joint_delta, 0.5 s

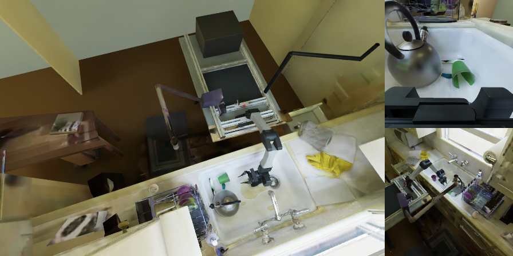R joints -10 152 88 -5 69 68, 429 -222 -109, -3 -94 -34, -100 4 -1, 44. Camera 452 -618 1313, -36 12 -93, 31 95 0

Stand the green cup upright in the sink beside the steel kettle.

R494497487496508489499
